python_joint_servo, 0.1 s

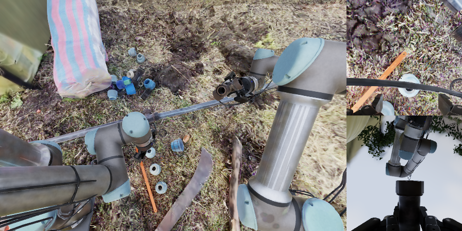R joints 80 -39 85 -4 -56 -226, 416 -187 328, -50 66 55, -86 -43 -27, 34. L joints 21 -82 144 -151 -90 -314, 244 128 80, 0 1 -100, 91 -42 -1, 88. Camera 53 3 872, 42 2 -91, 3 -100 0
right.servo_j([1.390, -0.674, 1.489, -0.077, -0.970, -3.939])
right.gripper.move(0.034)
left.servo_j([0.362, -1.429, 2.510, -2.640, -1.575, -5.485])
left.gripper.move(0.088)

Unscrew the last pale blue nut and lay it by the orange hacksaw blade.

right.gripper.move(0.000)
left.servo_j([0.362, -1.435, 2.508, -2.636, -1.575, -5.485])
